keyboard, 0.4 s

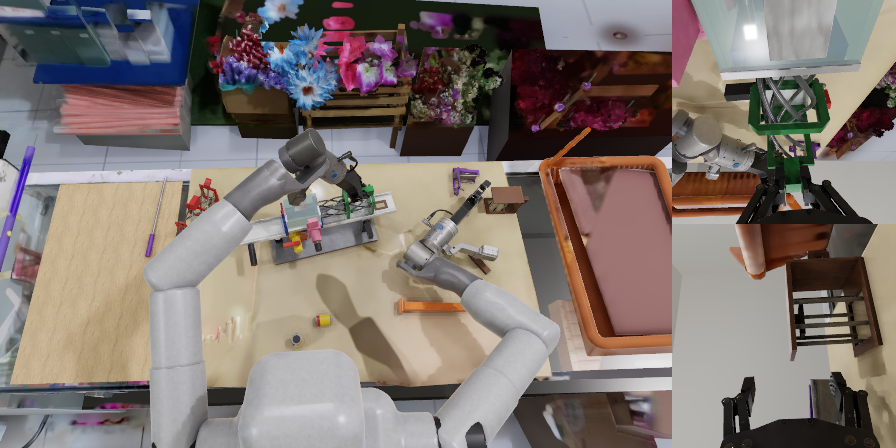R 382 1058 556, 69 2 73, 0 100 -2, 70. L 61 947 500, 50 86 12, -23 0 97, 14. Camera 1125, -1 92 40, 100 1 0

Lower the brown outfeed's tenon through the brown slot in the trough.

L> a5 s1 x14
